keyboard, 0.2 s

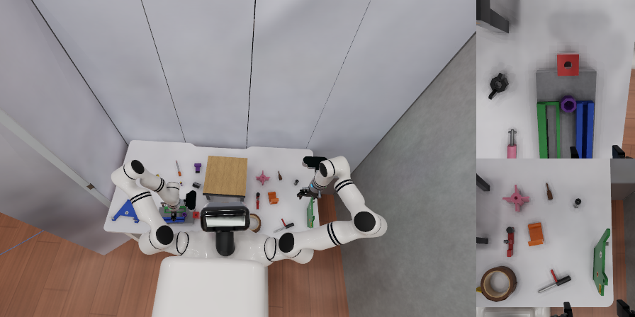R 315 1107 415, -2 100 5, 100 2 -3, 55. L -327 1344 409, -17 99 1, 1 1 -100, 42. Camera 1465, 0 88 48, 100 0 0

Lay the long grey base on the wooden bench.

L> a2 f15
